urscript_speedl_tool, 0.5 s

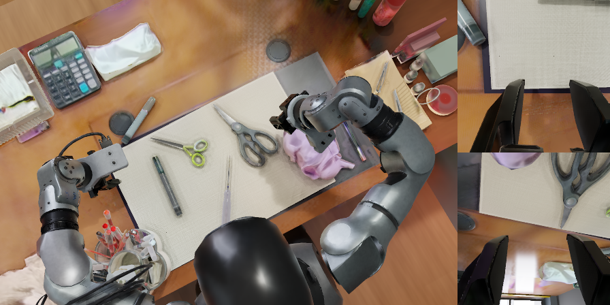R 108 814 245, -29 92 27, -70 -1 -71, 46. L -249 887 127, 33 93 15, 42 -1 -91, 35. Camera 944, 0 98 19, 100 0 0

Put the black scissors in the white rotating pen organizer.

speedl(in_tool([0.000, 0.000, 0.000, 0.00, 0.00, 0.00]), a=5) # right
rq_move(111) # right
speedl(in_tool([-0.059, 0.003, -0.048, 0.15, 0.35, -0.55]), a=5) # left
rq_move(37) # left
